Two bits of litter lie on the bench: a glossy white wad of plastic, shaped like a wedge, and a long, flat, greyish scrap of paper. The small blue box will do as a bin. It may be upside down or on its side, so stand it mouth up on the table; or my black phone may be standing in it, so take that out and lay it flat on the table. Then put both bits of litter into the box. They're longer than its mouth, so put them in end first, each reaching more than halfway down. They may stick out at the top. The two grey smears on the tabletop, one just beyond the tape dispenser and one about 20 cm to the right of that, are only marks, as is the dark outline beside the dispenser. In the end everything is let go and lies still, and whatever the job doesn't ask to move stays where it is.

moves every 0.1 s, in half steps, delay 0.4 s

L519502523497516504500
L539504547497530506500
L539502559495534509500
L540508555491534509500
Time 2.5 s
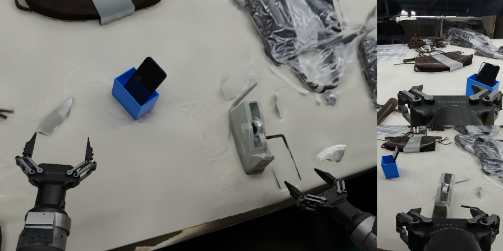C560 R633675309470558576592497538102e646634164 L488671318499524597600500501102e482648156

L542504555489534508500
L542506557486534510500
L544506557484532510500e413502620
L542506557482530511500e415492629
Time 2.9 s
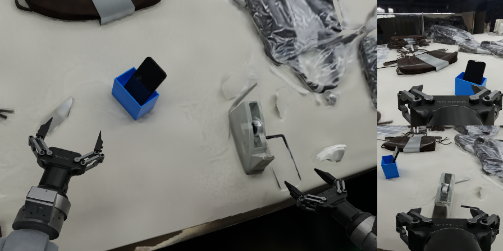C560 R633675309470558576592497538102e646634164 L498671329523530593597504475102e468652171

L542508557480530513500
L541506559478528513500
L539508559476524514500
L538510558475522516500e366336684
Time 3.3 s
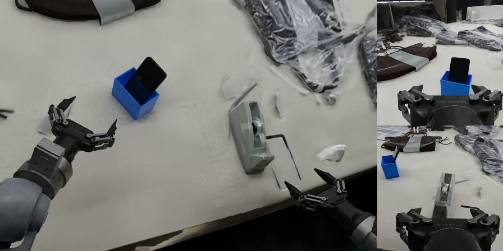C560 R633675309470558576592497538102e646634164 L508672340540543581588506453102e452651195

L507514535485512516500e419376615
L512516538483510516500e460388615
L531516545475512518500
L514502543485508516500
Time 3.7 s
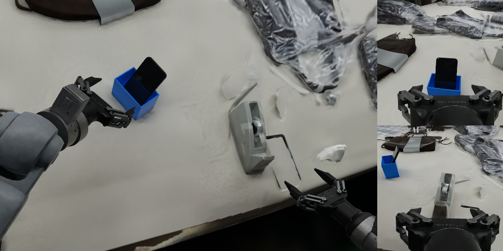C560 R633675309470558576592497538102e646634164 L517672350549557566579503439102e438639221

L510506542485506516500e510394603
L527516535477508515500e527380613
L525498548485508516500
L503504531492502511500
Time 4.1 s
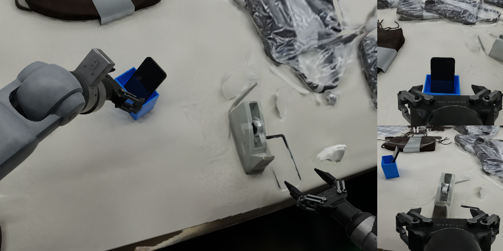C560 R633675309470558576592497538102e646634164 L521672358547568556574504433102e430614247

L503510519491500509500e527446545
L511506518491502509500e535438550
L516498527495502509500
L507504519493500507500
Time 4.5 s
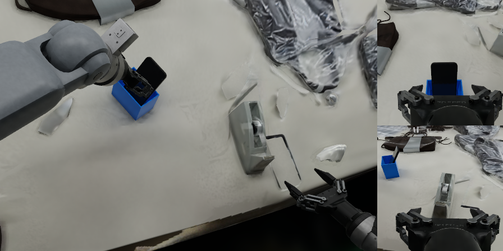C560 R633675309470558576592497538102e646634164 L526674364544578545571501429102e435596264

L506504513493500505500e530460531
L506500515495502505500
L508502515497502506500
L508504513495500505500
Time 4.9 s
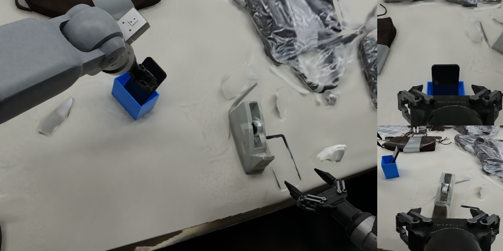C560 R633675309470558576592497538102e646634164 L529675367540583540570500429102e441588272

L509502509495500505500e533460525
L503500507e522468516
L499500504
hold
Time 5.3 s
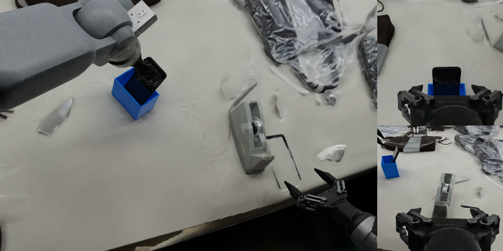C560 R633675309470558576592497538102e646634164 L530675369538585536570499429102e445582277

hold
hold
hold
L511522506503502496500
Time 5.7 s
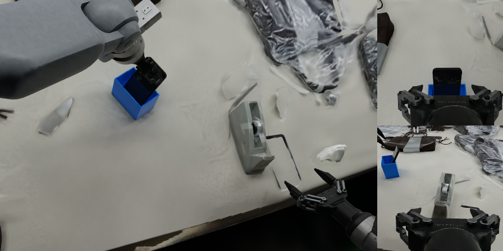C560 R633675309470558576592497538102e646634164 L531675370536586536570500428102e449579279

L517538511503502494500
L511550506501502494500
L511536508e524490518
L507528509e529476521
L506518511
L503516509
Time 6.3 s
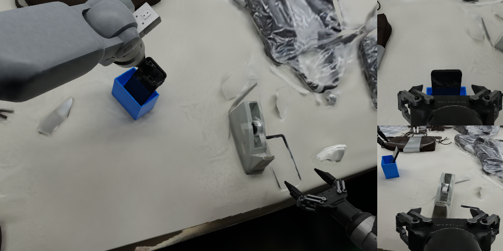C560 R633675309470558576592497538102e646634164 L534681371540584537569499427102e450580281

L505516505
L506516503e522486514
L505516505e524480514
L503512509
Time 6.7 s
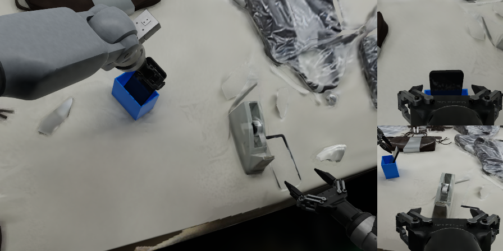C560 R633675309470558576592497538102e646634164 L535685373540584537569499427102e455578284

L499508506
L500506500
L500504498e506492503
L500504498e506492503
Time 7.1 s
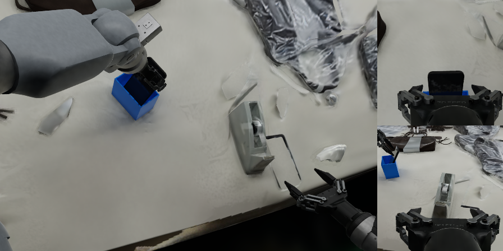C560 R633675309470558576592497538102e646634164 L536687374540584537569499427102e458577286

hold
hold
hold
hold
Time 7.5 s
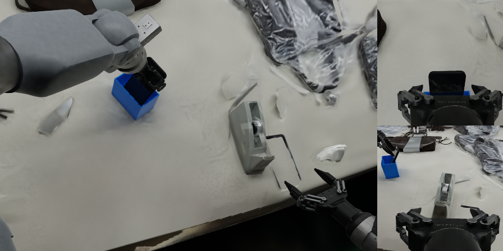C560 R633675309470558576592497538102e646634164 L536688374540584537569499428102e458577286

L500502500500500500460
L500502500500500500460
L500500500500500500467
L500500500500500500483
L500500500500500500483
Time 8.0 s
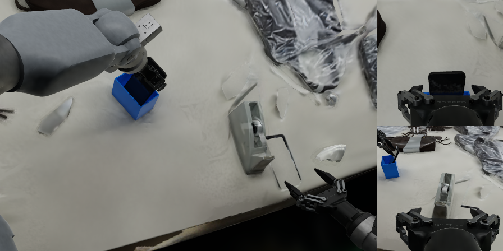C560 R633675309470558576592497538102e646634164 L536688374540584537569499427093e459577286

L500500500500500500483
L509454509
L518410517
L530374531
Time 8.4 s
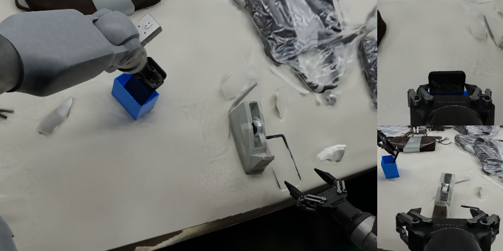C560 R633675309470558576592497538102e646634164 L536688374540584537569499427078e459575286

L532374529504502501490
L522404512507516507490e527426496
L516424500513528510490e530424492
L507446493514532514490
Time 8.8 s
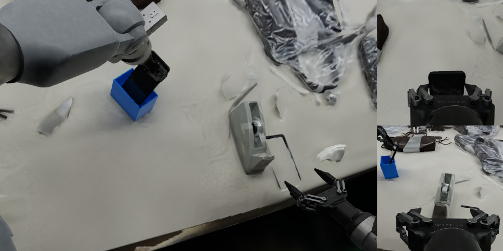C560 R633675309470558576592497538102e646634164 L539675377540584536569498428078e460569286

L508456487512534514490
L515460482512534514490
L513462482514534514490e522450487
L518470474514534514490e520452487
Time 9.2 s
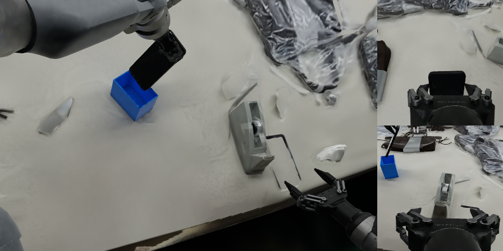C560 R633675309470558576592497538102e646634164 L542659377540585535556508418078e465557285

L517478470514534516490
L520490465512536514490
L522496463512536514490
L522506465512534514490
